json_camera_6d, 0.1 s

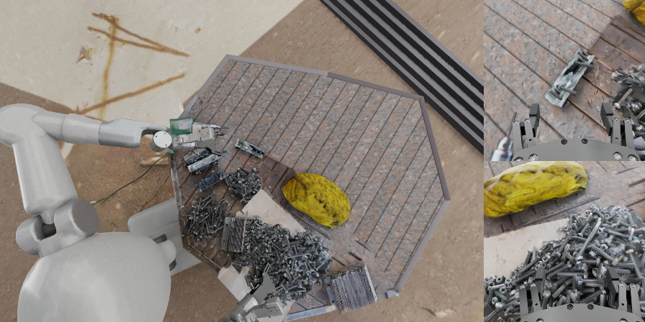R 135 442 741, 71 -36 60, 51 86 -9, 69. L -85 -78 815, 80 -5 60, 14 98 -11, 69. Camera 970, 0 -11 -99
{"right": {"position": [0.135, 0.442, 0.741], "rotation": [0.481, -0.371, -0.794, 0.511, 0.855, -0.090], "gripper": 0.069}, "left": {"position": [-0.085, -0.078, 0.815], "rotation": [0.582, -0.169, -0.795, 0.138, 0.985, -0.108], "gripper": 0.069}}

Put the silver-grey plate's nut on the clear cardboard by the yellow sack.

{"right": {"position": [0.135, 0.442, 0.741], "rotation": [0.481, -0.371, -0.794, 0.511, 0.855, -0.090], "gripper": 0.069}, "left": {"position": [-0.084, -0.080, 0.813], "rotation": [0.578, -0.167, -0.799, 0.140, 0.985, -0.104], "gripper": 0.069}}
